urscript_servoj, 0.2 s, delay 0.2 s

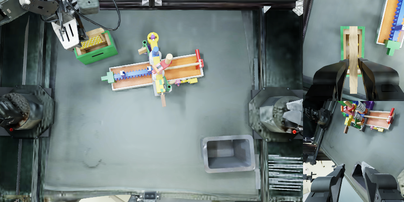R joints -13 -63 31 9 78 -126, 6 -296 334, -1 68 -73, 44 -66 -61, 32. L joints 45 -8 21 -8 63 27, 238 207 164, 7 -24 -97, -94 -34 2, 15. Camera -5 -7 717, 7 1 -100, 1 -100 0
servoj([-0.2200, -1.0982, 0.5456, 0.1611, 1.3615, -2.2001]) # right
rq_move(127) # right
servoj([0.7910, -0.1311, 0.3594, -0.1315, 1.0964, 0.4738]) # left
rq_move(197) # left

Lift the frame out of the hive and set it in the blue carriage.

servoj([0.6257, -0.0714, 0.1272, -0.0880, 1.2478, 0.3453]) # left
rq_move(208) # left
